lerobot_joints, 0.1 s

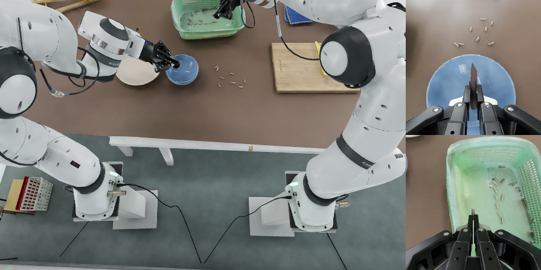R joints 13 23 13 -100 29 139 -85, 626 -26 131, 10 51 -86, 99 1 12, 4. L joints -29 -8 5 -148 -77 135 124, 416 126 88, 7 -76 -65, -100 -10 1, 11. Camera -199 -11 923, 37 2 -93, 5 -100 0
{"right_j1.pos": 13.0, "right_j2.pos": 23.3, "right_j3.pos": 13.3, "right_j4.pos": -99.6, "right_j5.pos": 29.0, "right_j6.pos": 138.9, "right_j7.pos": -85.5, "right_grip.pos": 4, "left_j1.pos": -29.4, "left_j2.pos": -7.9, "left_j3.pos": 4.9, "left_j4.pos": -147.6, "left_j5.pos": -76.6, "left_j6.pos": 134.9, "left_j7.pos": 124.3, "left_grip.pos": 12}

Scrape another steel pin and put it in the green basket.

{"right_j1.pos": 13.3, "right_j2.pos": 27.4, "right_j3.pos": 10.0, "right_j4.pos": -92.7, "right_j5.pos": 23.6, "right_j6.pos": 135.1, "right_j7.pos": -82.4, "right_grip.pos": 0, "left_j1.pos": -29.4, "left_j2.pos": -7.9, "left_j3.pos": 4.9, "left_j4.pos": -147.6, "left_j5.pos": -76.6, "left_j6.pos": 134.9, "left_j7.pos": 124.3, "left_grip.pos": 0}
